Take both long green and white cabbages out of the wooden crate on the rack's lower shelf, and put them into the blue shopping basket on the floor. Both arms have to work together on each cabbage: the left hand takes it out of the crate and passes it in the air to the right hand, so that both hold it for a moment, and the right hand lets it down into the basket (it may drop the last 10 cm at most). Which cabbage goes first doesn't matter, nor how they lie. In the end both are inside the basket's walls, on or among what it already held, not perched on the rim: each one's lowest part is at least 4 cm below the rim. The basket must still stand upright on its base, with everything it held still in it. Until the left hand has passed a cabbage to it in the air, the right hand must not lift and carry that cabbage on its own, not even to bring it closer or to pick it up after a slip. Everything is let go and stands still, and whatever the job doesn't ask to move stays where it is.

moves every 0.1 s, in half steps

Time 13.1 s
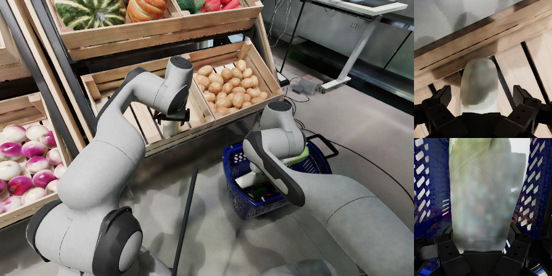C547 R560679373504600501543499410066e579605255 L463650410477595520403480484085e444603282

R499630502 L491540506
R498632503 L491536506
R499630502 L494530506
R499626502 L494528506
R499608502 L496526507
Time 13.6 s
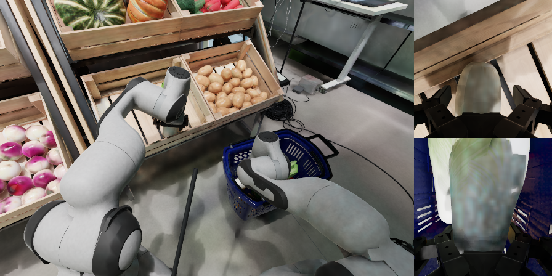C547 R560712372504600502543499410066e577603262 L461658411477595521403480485085e443603282

R500594504 L495526508
R500568504 L495524508
R501554503 L495524508
R499528502500500500519 L497516505501500498460
R500512500500500500519 L498508503501500498460
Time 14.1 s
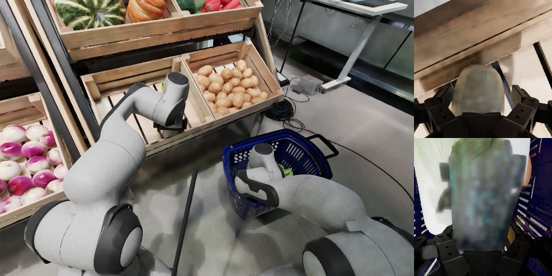C547 R560726373504600502543500410069e575603271 L459663412477595521403480484078e443603283

R499502502500500500519 L501502503501500498460
R500500500500500500513 L502502501500500500460
R500502500500500500505 L502502501500500500460
L502502501500500500460
hold
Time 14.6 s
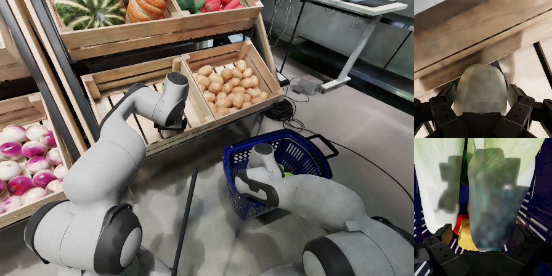C547 R560726373504600502543500410085e575603271 L459663412477595521403480484074e443603283

hold
hold
hold
R498472503 L505482496
R499444506 L509462489
R497396505 L514424478
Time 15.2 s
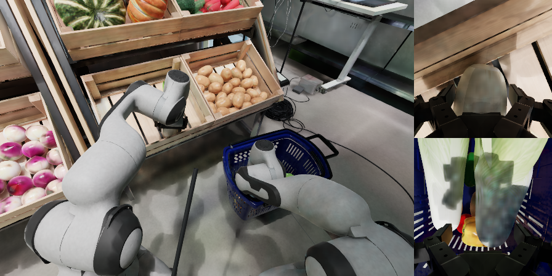C547 R560719374505600502543500410085e576603268 L461659412477595521403480485074e443603282

R495374504 L515404469
R492364505 L517392466
R493366507 L518394467
R493368507 L524394465499502497490
R493364507 L526392462498504496490
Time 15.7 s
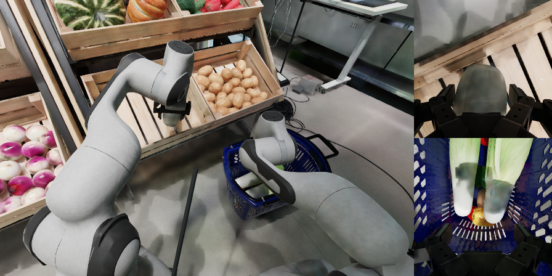C547 R559684377505600503543500410085e578604258 L466632403479595522403482485074e443603280

R490364505501498503500 L546410453494512487490
R487364506502494504500 L566426447492520476490
R480366502513480513500 L581466447491528466490
R472368499521468520500 L580492448488532462490
R469388493528460527500 L578514450488534459490
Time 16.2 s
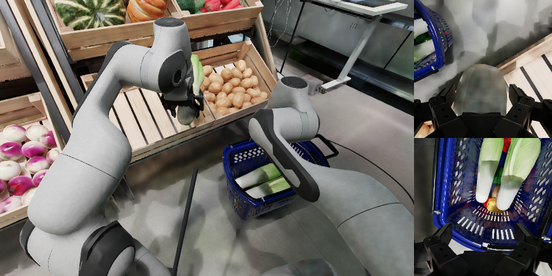C547 R555649378493599515557516419085e581605253 L485621390509599515401508509074e441603278

R465408492531456529500 L581518454490534459490
R463422496533454530500 L581518454490534459490
R465422492533452530500 L580516451490534459490
R465420492535452531500 L581514454490534459490
R464418494535452531500 L582514452490536459490
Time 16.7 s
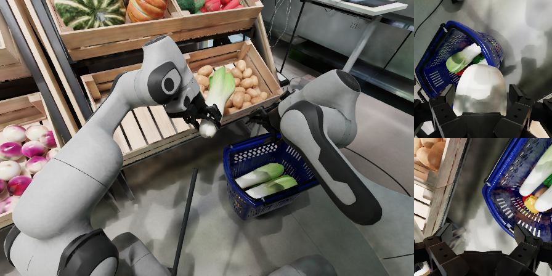C547 R546626378457584534574554460085e591610244 L507625378546589497418544536074e435604275

R465422492533454530500 L575514455489532460490
R464420494531456529500 L569514461490530463490
R473436495524466522500 L552508469494522472490
R480454494517474515500 L538504477497514482490
R489478495507488507500 L516496489501508491490
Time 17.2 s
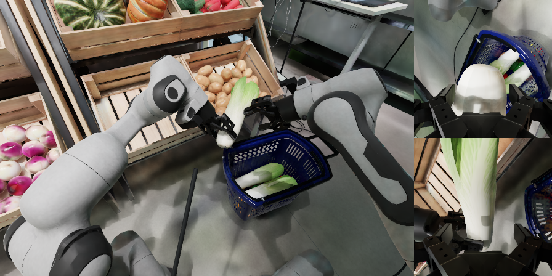C547 R539610377433566534569572497085e601612245 L522629370564575480439564547074e432605276

R495490497 L503494492
L497494498
L498494496
L499494494
L498496496
L499496497
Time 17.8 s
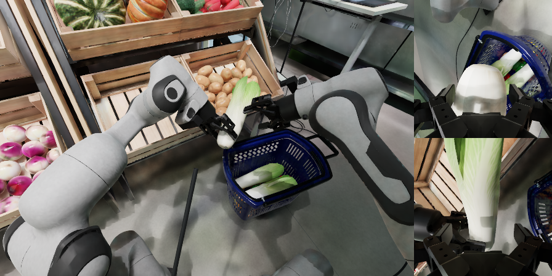C547 R539610376432565534568573497085e602612245 L522628370564574480440565548074e432605276

hold
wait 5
R482510506
R465522514
R453532522
R454532525
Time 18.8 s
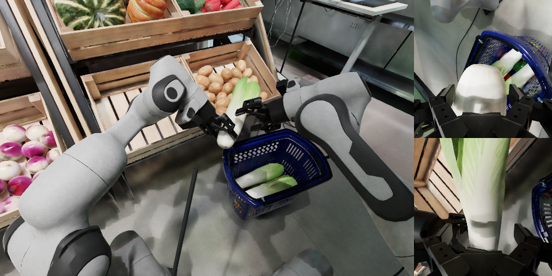C547 R532614379432565533568573497085e600611246 L522628370564574480441565548074e432605276

R464528520
R469526516
R473526516
R472524515
R481514512500498500460
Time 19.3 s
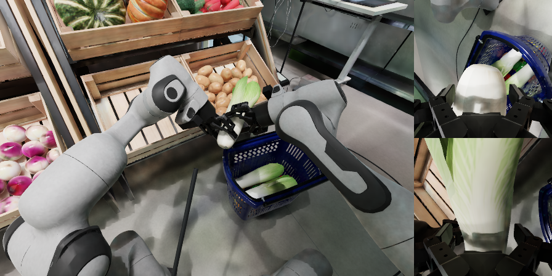C547 R524621382432565533568573497084e599610249 L522628370564574480441565548074e432605276

R491504506500498500460
R500498504500500500460
R501500503500500500460
R498500503500500500460
R498500503500500500460
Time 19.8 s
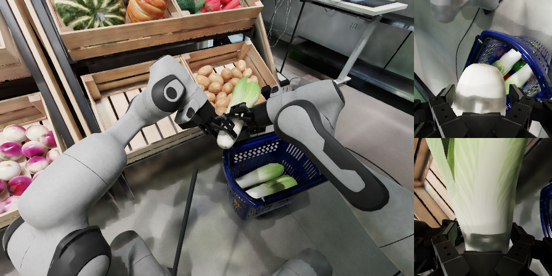C547 R524621382432565533568573497072e599610250 L522628370564574480440565548074e432605276

R498500503500500500460
hold
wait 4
L501500498500500500514
L501500498500500500512
L483480504500500500512
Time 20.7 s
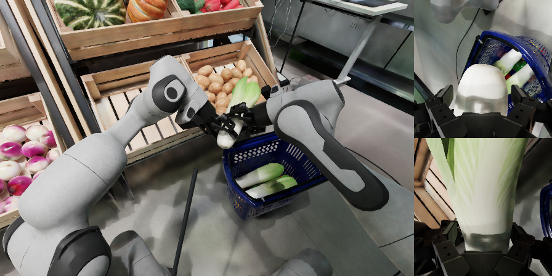C547 R524622382432565533568573497072e599610250 L522628370564574480441565548080e432605276

L464460513498500499506
L433430524
R500498500 L421416528
R513500501494510494490 L421410528
R526506504487518490490 L422412527
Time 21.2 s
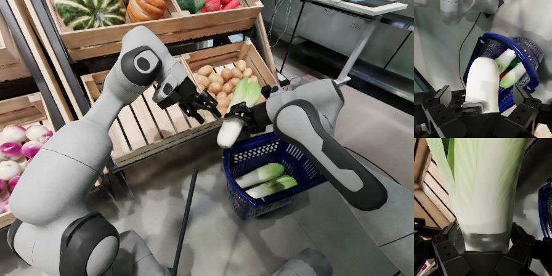C547 R525622383434567534569572492072e597609250 L505608374565573480441565548085e434604281

R545510507479532480490 L440436524
R554510508473540476490 L457456520
R560508507469546471490 L484482511
R555508506468546473490 L494496506
R559510508469546471490
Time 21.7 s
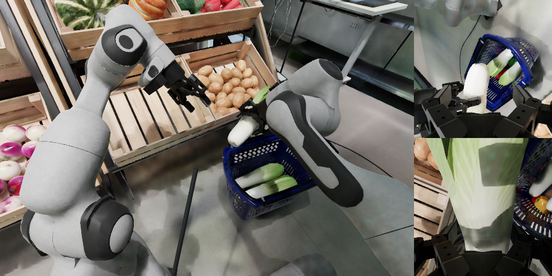C547 R540625385465588533571548448072e587606253 L498600377564574479441565548085e437604287

R559510508469546471490 L496502502
R561514508469546471490 L496500502
R561520508468546473490 L496502502
R565552510469544474490 L498502503
R569576510471542475490
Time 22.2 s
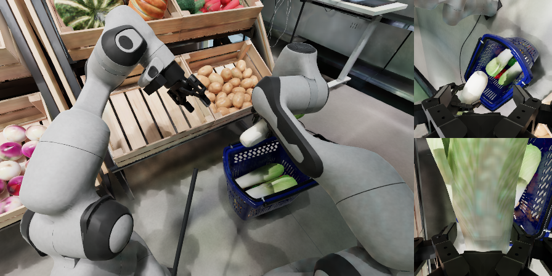C547 R556634387498599513549512413072e578603265 L498600377565573479441565547085e437604287

R563602509478532482490
R552612507487520487490
R540616504494510494490
R532614501499506497490
R522584499
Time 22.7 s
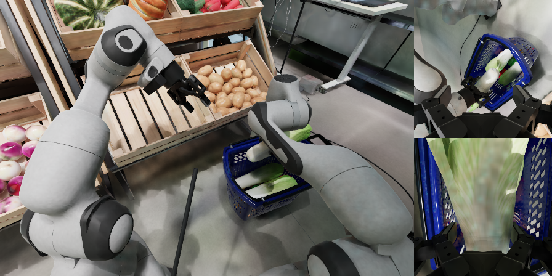C547 R568663389507600502536499407072e577603269 L498600377565574479441565547085e437604287

R515558498
R506522499
R504506500
R503498499
hold
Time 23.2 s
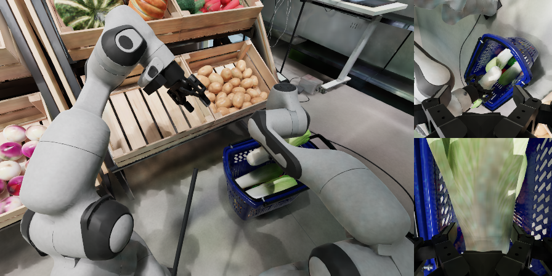C547 R569668389508600503536500407072e577603268 L498600377564574479441565547085e437604287

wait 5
R501526498
R501552498
R500594500
R499616502
R501630503
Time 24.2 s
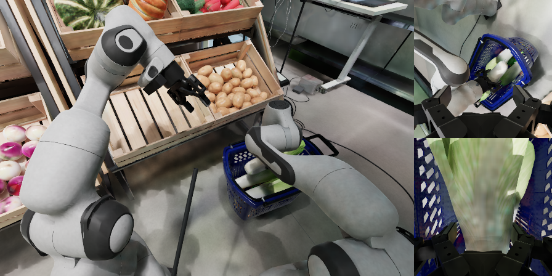C547 R569688388508600503536500407072e577603269 L498600377564574479441565547085e437604287

R501630503
R501608503
R501592503
R501566506
R502554504
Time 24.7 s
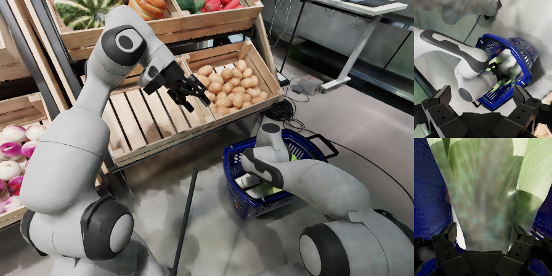C547 R569712388508600503536500407072e576603276 L498600377564574479441565547085e437604287

R501528503500500500514
R501510503500500500513
R500500504500500500513
R501500503500500500508
hold
